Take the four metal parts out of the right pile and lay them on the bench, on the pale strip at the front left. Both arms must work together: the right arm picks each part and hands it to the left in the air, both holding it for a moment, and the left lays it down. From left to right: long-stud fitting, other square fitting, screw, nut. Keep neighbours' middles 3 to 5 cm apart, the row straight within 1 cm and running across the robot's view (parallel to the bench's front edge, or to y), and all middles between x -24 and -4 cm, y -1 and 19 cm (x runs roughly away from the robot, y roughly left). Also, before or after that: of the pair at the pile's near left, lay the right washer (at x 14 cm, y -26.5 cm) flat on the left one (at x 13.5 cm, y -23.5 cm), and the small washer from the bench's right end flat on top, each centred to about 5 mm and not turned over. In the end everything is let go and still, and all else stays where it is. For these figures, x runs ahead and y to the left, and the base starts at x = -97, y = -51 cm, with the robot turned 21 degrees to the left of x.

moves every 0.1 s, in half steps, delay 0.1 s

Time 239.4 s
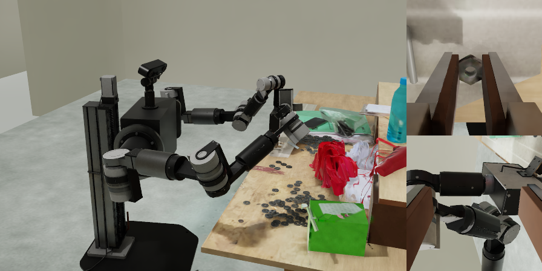C520 R583625683526521594503597478041e508650565 L582691741501600500467500406011e545675784 E482522

R516664492429478477500e520466550
R513668467425472479500e518462556
R511660437421468485500e517460558
R506638412421468490500e515460562
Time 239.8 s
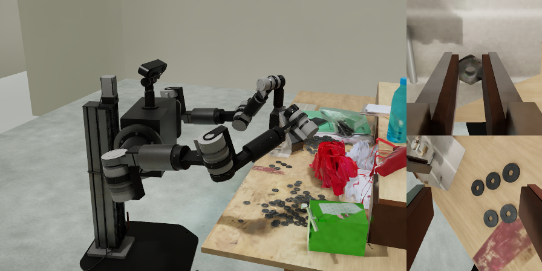C520 R586667678516570569530563429041e513642577 L582691740501600500467500406011e545675784 E482522

R500608395424470495500e510460557
R496576386430472503500e508462556
R493546390441476507500e505468551
R492520406452482506500e502472541
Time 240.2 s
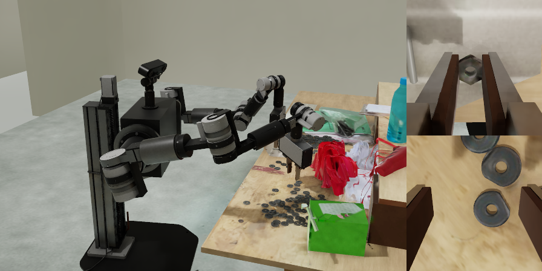C520 R586688657507596528549522415041e515635589 L582691741501600500467500406011e545675784 E482522

R491504431465488506500e500478531
R494500461480494505500e500488518
R498498487494498501500e501496506
hold
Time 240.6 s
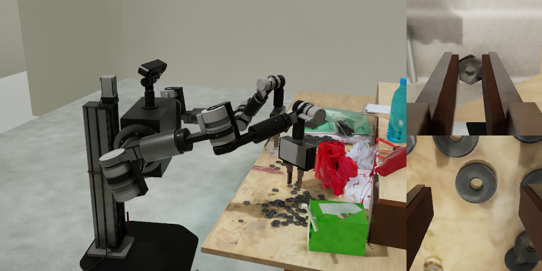C520 R584691641501600501557500418041e516630596 L582691741501600500467500406011e545675784 E482522

hold
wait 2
R500506500500500500492 L502504499
R502512499500500500492 L502508499
R502512499 L501510502
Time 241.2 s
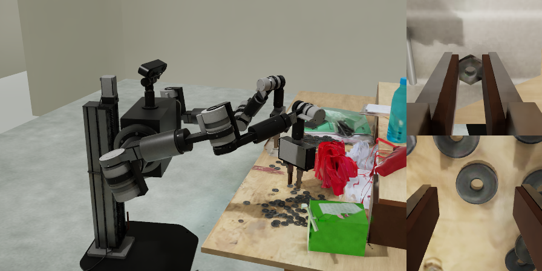C520 R584692641501600501557500418035e516630595 L582691740501600500467500406011e545676784 E482522

R500510500 L501508502
R500510500 L500508500e510500515
R500508500 L500508500e511500517
R499508498 L501504502
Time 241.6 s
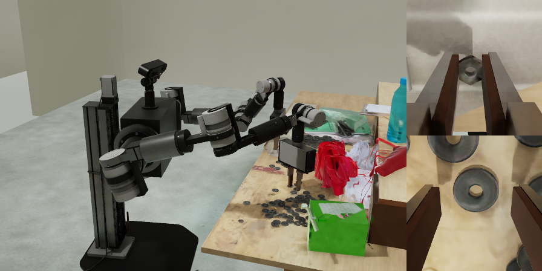C520 R584694641501600501557500418034e516631595 L582693740501600500467500406011e546677786 E482522

R499508498 L500504500
R500506500 L500506500
R500504500 L500506500
R500504500 L502504499e510496515
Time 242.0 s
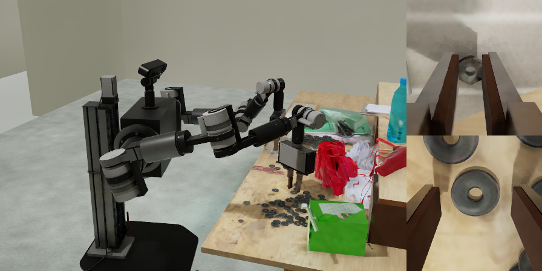C520 R584695641501600501557500418034e516632594 L582694741501600500467500406011e547678787 E482522

R500506500 L502504499e511494517
R500506500
R500504500 L500502500
R500504500 L500504500
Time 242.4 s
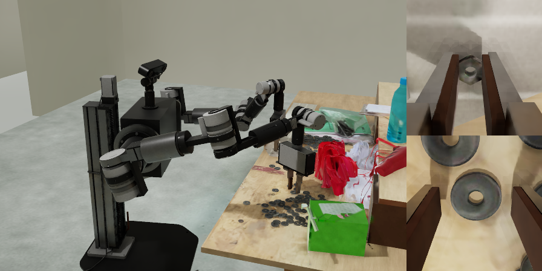C520 R584696641501600501557500418034e516633594 L582695740501600500467500406011e548677789 E482522

R500504500 L500504500
R500504500 L500504500e509496513
R499506498 L500504500e510496515
R499506498 L501502502
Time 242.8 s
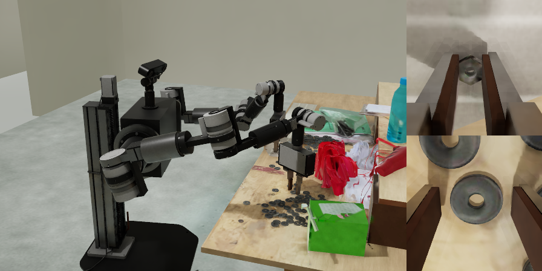C520 R584697641501600501557500418034e516633594 L582696740501600500467500406011e548678790 E482522

R500504500 L500502500
hold
hold
Le504496509
Le504496509
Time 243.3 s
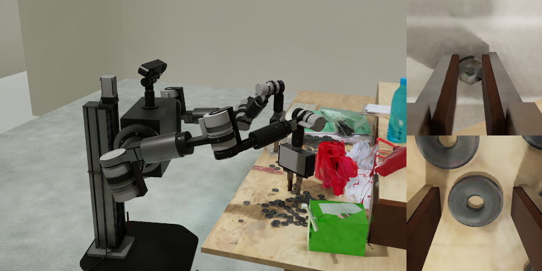C520 R584698641501600501557500418034e516633593 L582696740501600500467500406011e549678791 E482522

hold
hold
hold
R500500500500500500487 L500500500500500500529
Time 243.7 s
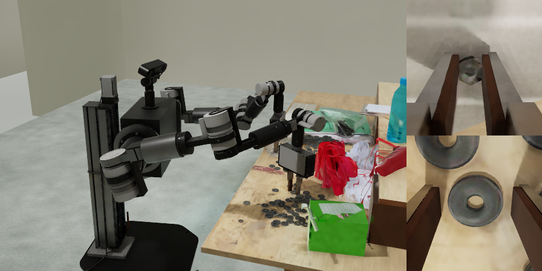C520 R584698641501600501557500418034e516633593 L582697740501600500467500406011e549677792 E482522

R500500500500500500487 L500500500500500500529
L500500500500500500511
hold
hold
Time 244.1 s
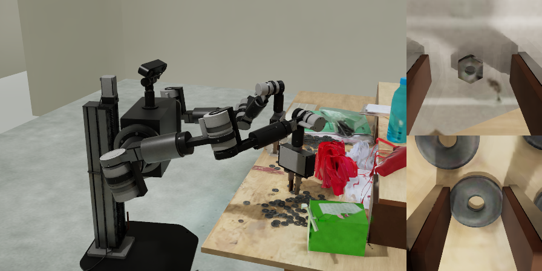C520 R584698641501600501557500418024e516633594 L582697740501600500467500406039e549677792 E482522

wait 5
R500490500 L500486500
R500482500 L500472500
R510466520 L500448500
R518452540 L500430500
R511472526 L500458500
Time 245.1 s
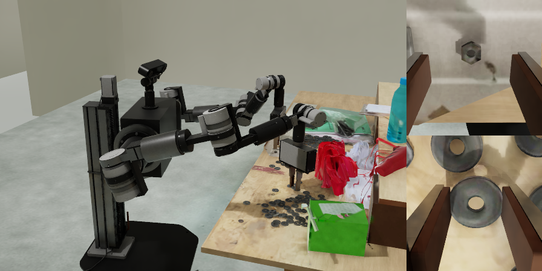C520 R585693643501600501556500417024e517632597 L582688740501600500467500406039e549671791 E482522

R502494508 L500490500e504486507
Le504494507
hold
hold
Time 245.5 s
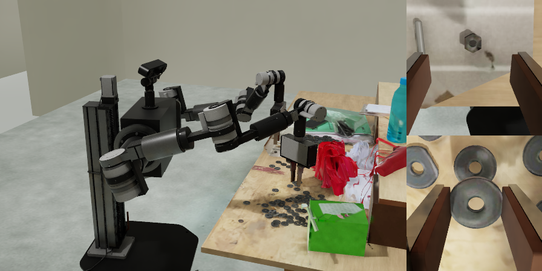C520 R586691646501600501557500418024e517630602 L582685741501600500467500406039e549667791 E482522

hold
R503504501
R503508501
R503510501
R504510503
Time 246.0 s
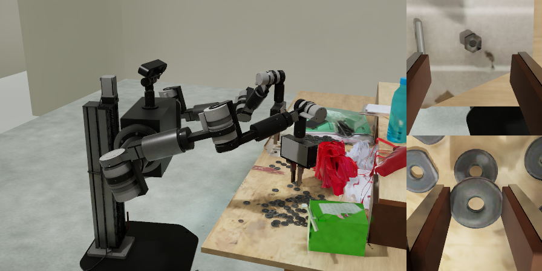C520 R587692646501600501557500418024e518631602 L582685741501600500467500406039e549667791 E482522

R504510503
R503508501
R503506501
R503506501
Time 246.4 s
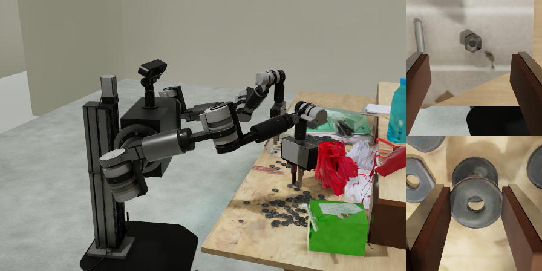C520 R587694646501600501557500418024e518632602 L582685741501600500467500406039e549667791 E482522

R501506502
R501506502
R500504500
R500504500
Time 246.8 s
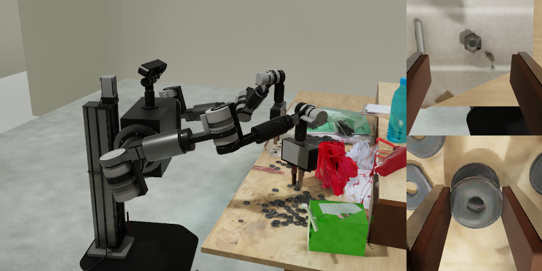C520 R588695647501600501557500418024e518633602 L582685741501600500467500406039e549667791 E482522

R503504501
R503504501
R501504502
R500504500
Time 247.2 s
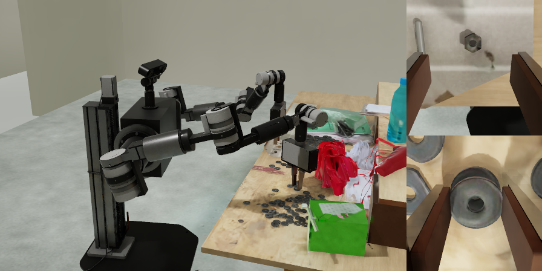C520 R588696647501600501557500418024e519633603 L582685741501600500467500406039e549667791 E482522

R502504499
R503504501
R501504502
R500504500
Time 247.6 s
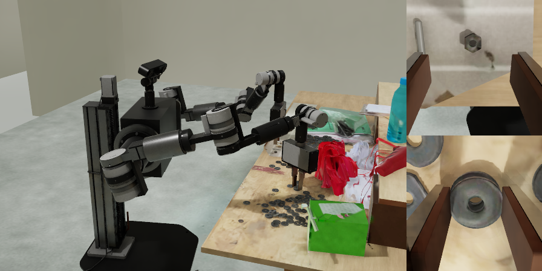C520 R588697647501600501557500418024e519634603 L582685741501600500467500406039e549667791 E482522

R500504500
hold
hold
hold
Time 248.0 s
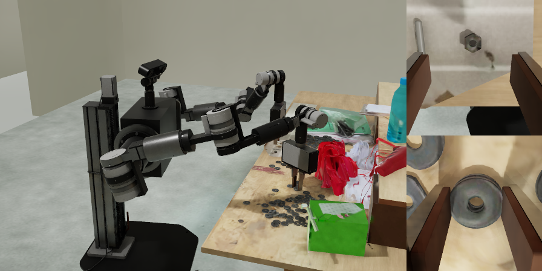C520 R588697647501600501557500418024e519634603 L582685741501600500467500406039e549667791 E482522

hold
R502498499500500500510
R502498499500500500510
hold
hold
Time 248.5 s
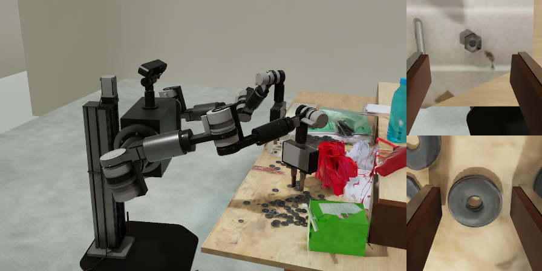C520 R588697647501600501557500418033e519633603 L582685741501600500467500406039e549667791 E482522

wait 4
R500460500
R500420500
R501450502
R501488502
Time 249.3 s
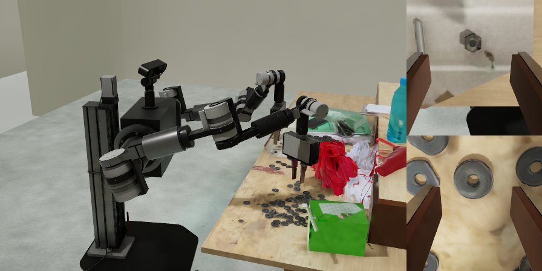C520 R588688647501600501557500418033e518630606 L582685741501600500467500406039e549667791 E482522

R500498500
R500500500
R497500495e499500494
R490496476500504500500e494496474
R483490451500510500500e486492444
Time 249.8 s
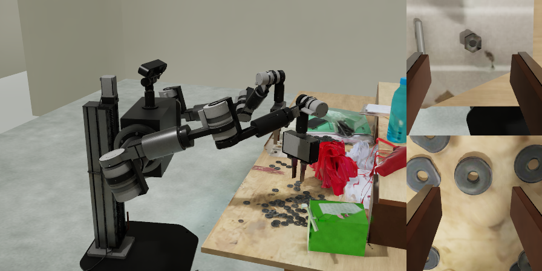C520 R588687647501600501557500418033e518629606 L582685741501600500467500406039e549667791 E482522

R471488427500512500500e478490419
R456488410500516500500e467490396
R443490396500518500500e454492382
R430494392500520500500e442496375
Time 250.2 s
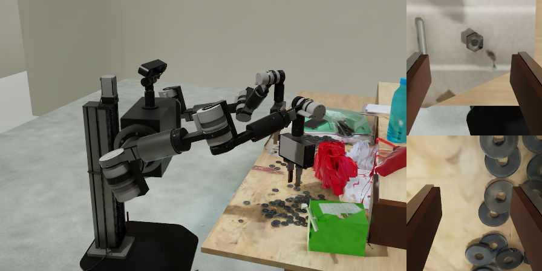C520 R580685630501600501548500412033e511627586 L582685741501600500467500406039e549667792 E482522

R414498391500522500500e428500370
R403502396500520500500e417506374
R395508402500520500500e409512382
R391514413502520499500e404516393
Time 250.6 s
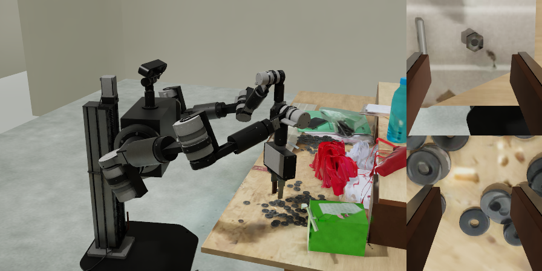C520 R560685607501600500533500406033e495628559 L582685741501600500467500406039e549667792 E482522

R393518425502518499500e405520406
R402520441500516500500e415522426
R416518456500512500500e428520444
R438514468500510500500e445516460
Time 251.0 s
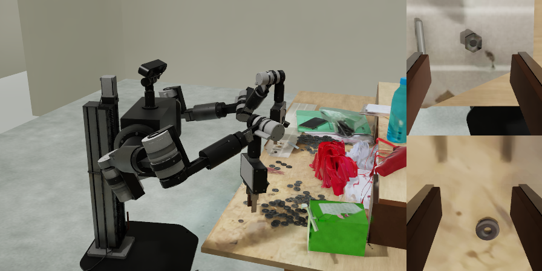C520 R537689592501600500520500402033e476632540 L582685741501600500467500406039e549667791 E482522

R465508484500506500500e467510478
R487502495e488504493
hold
hold
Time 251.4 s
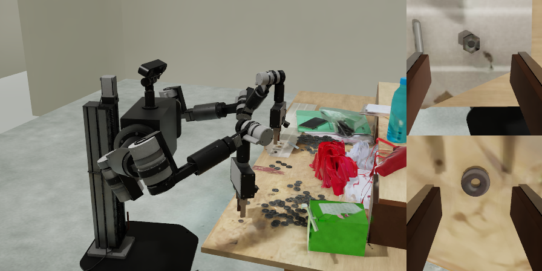C520 R530691589501600500517500401033e469634536 L582685740501600500467500406039e550667791 E482522

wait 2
R500506500500500500493
R502510499500500500492
R502510499
R500510500
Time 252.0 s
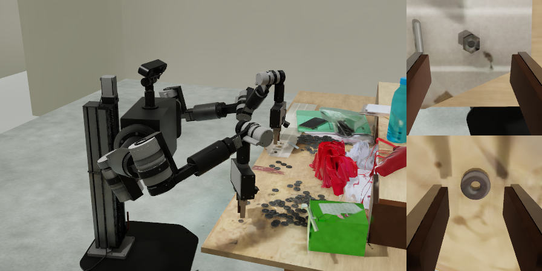C520 R530692589501600500517500401026e469635535 L582685740501600500467500406039e550667791 E482522

R500510500
R500508500
R499508498
R499508498
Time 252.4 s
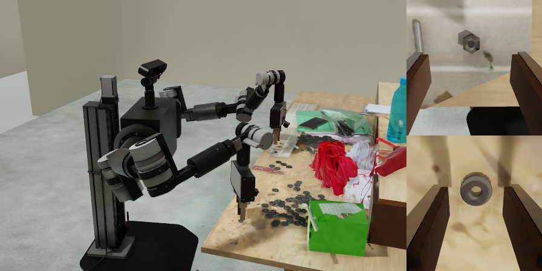C520 R530694589501600500517500401026e469635535 L582685740501600500467500406039e550667791 E482522

R500506500
R500504500
R500504500
R500506500
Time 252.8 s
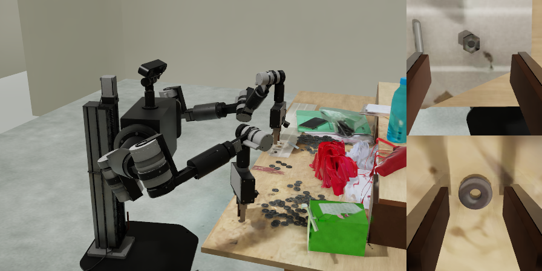C520 R530695589501600500517500401026e469636535 L582685740501600500467500406039e550667791 E482522

R500506500
R500504500
R500504500
R500504500
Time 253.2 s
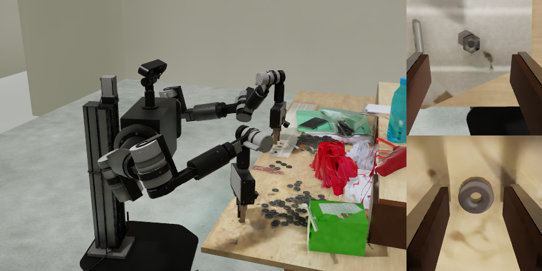C520 R530696589501600500517500401026e469636535 L582685740501600500467500406039e550667791 E482522

R500504500
R500504500
R500504500
R499506498
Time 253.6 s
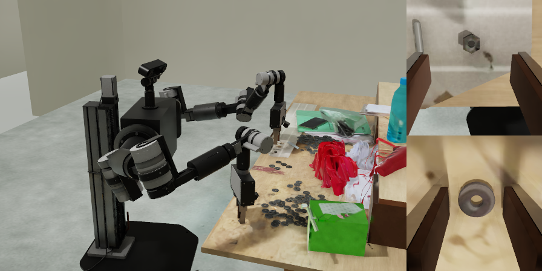C520 R530697589501600500517500401026e469637535 L582685740501600500467500406039e550667791 E482522

hold
hold
hold
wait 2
R500500500500500500486
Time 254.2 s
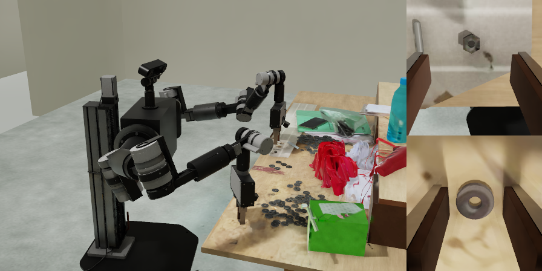C520 R530698589501600500517500401026e469637534 L582685740501600500467500406039e550667791 E482522

R500500500500500500486
R500498500
hold
hold
R501500502500500500507
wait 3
R500490500
R500482500
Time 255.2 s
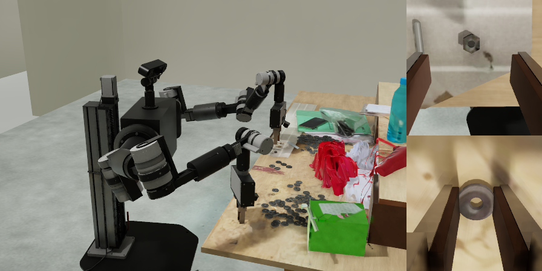C520 R530698589501600500517500401016e469636535 L582685740501600500467500406039e550667791 E482522

R502458499
R502436499
R501460502
R501490502
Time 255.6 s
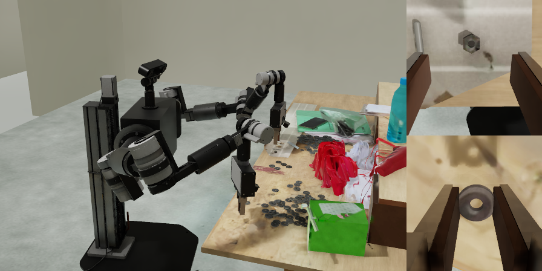C520 R530689589501600500517500401016e470634536 L582685740501600500467500406039e550667791 E482522

hold
hold
R508498503e506498504
R529494515e526492516
R555490531e549486536
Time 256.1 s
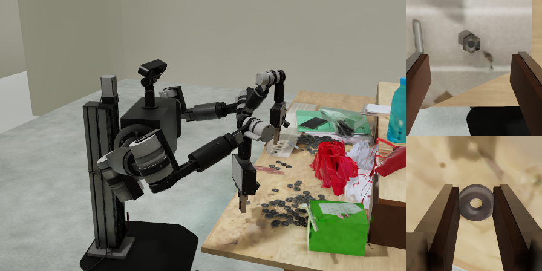C520 R532688590501600500517500401016e472632538 L582685740501600500467500406039e550667791 E482522

R578488546e571482554
R595488562e585480574
R604492580e594480592
R608498592e597486606
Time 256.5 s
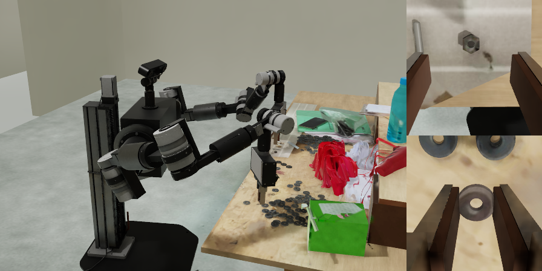C520 R548685599501600501516500401016e485629548 L582685740501600500467500406039e550667791 E482522

R604502603e594492619
R597508611e586496625
R585514614e574502628
R570516611e561508624
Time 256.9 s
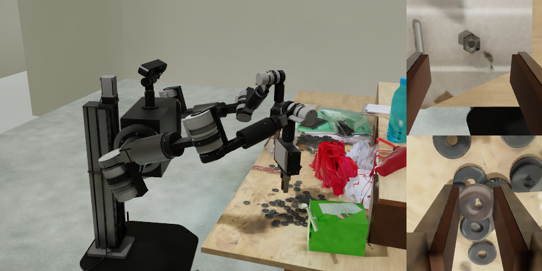C520 R573686624501600501516500401016e506627576 L582685741501600500467500406039e550667791 E482522

R555518602e548510612
R540518587e533512595
R527514565e521510570
R514508538e511506541
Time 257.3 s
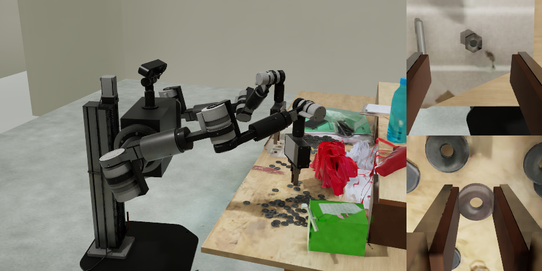C520 R585690644501600500517500401016e516629598 L582685741501600500467500406039e549667791 E482522

R504502513e503502512
hold
hold
hold
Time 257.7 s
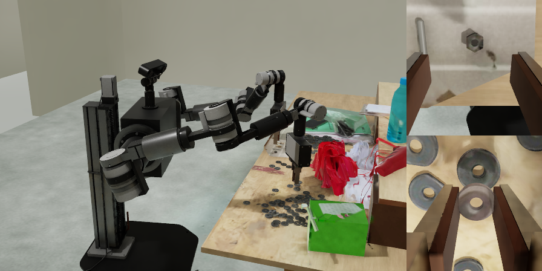C520 R586690647501600500517500401016e518630603 L582685741501600500467500406039e549667792 E482522

hold
R500506500
R502510499
R504510498
R504508500
R503508501
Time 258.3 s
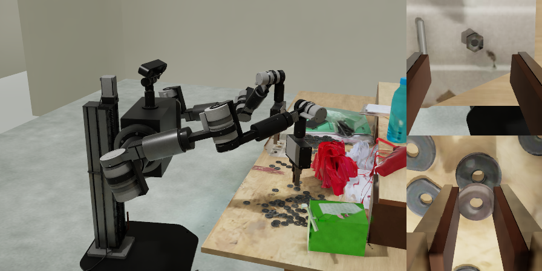C520 R587692647501600500517500402016e518631603 L582685741501600500467500406039e549667792 E482522

R502508499
R502506499
R502504499
R502504499
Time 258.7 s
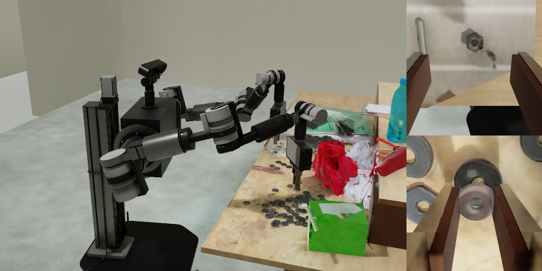C520 R587694647501600500517500402016e518632603 L582685741501600500467500406039e549667792 E482522

R503506501
R502504499
R502504499
R502504499
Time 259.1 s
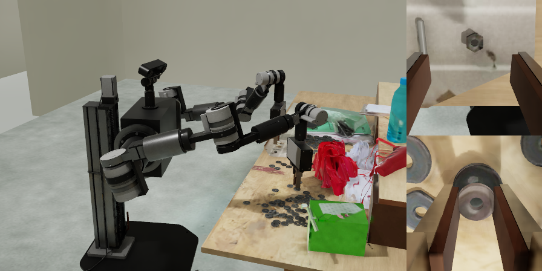C520 R588695647501600500517500402016e519632603 L582685741501600500467500406040e549667792 E482522

R500504500
R500504500
R502504499
R502504499
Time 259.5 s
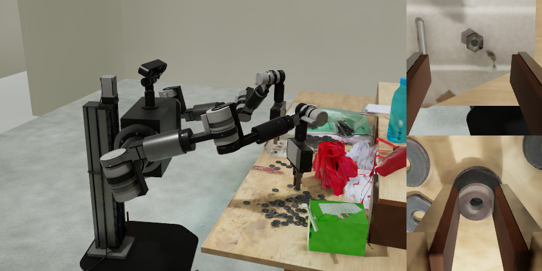C520 R588696647501600500517500402016e519633603 L582685741501600500467500406040e549667792 E482522

R502504499
R503504501
hold
hold
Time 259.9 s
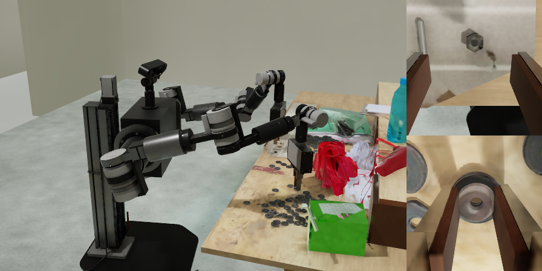C520 R588696647501600500517500402016e519633603 L582685741501600500467500406040e549667792 E482522

hold
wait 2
R500500500500500500529
R500500500500500500529
R500500500500500500510
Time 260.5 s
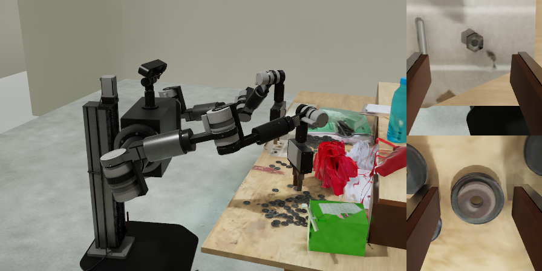C520 R588696648501600500517500402039e519633603 L582685741501600500467500406040e549666792 E482522

hold
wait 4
R500460500 L506460517
R500420500 L512420534
R501404502 L517404539
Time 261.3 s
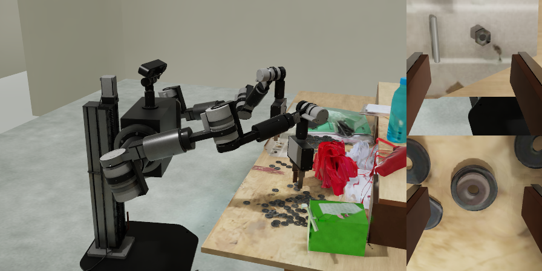C520 R588691647501600500517500401044e518631606 L583679744501600500467500406040e549662792 E482522

R500400500 L515398540
R501444502 L507442523
R502488504 L503486505
hold
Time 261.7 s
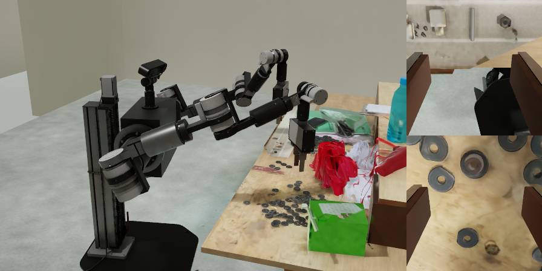C520 R588676647501600500517500401044e516624614 L585664750501600500467500406040e548648795 E482522

hold
hold
hold
hold
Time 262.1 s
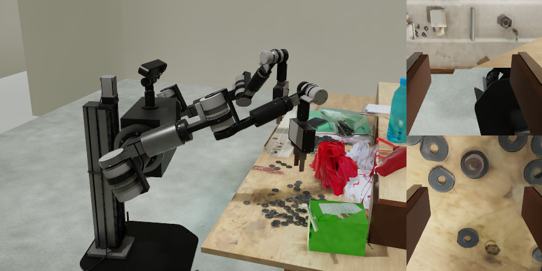C520 R588676647501600500517500401044e516624614 L585664750501600500467500406040e548648795 E482522

hold
hold
hold
hold
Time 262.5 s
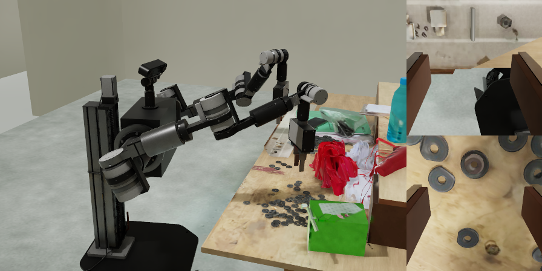C520 R588676647501600500517500401044e516624614 L585664750501600500467500406040e548648795 E482522

hold
hold
hold
hold
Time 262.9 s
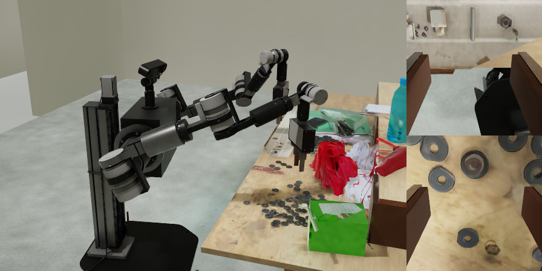C520 R588676647501600500517500401044e516624614 L585664750501600500467500406040e548648795 E482522

done
